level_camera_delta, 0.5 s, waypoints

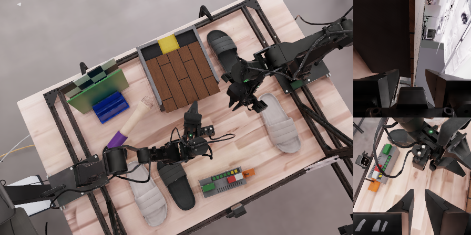R 205 1141 245, -37 76 -54, -63 23 75, 14. L 82 1256 273, 16 13 98, -6 -99 14, 42. Camera 1386, 1 98 18, 100 -1 0

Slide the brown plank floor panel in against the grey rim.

R516550374525512482486 L494491507416495471513
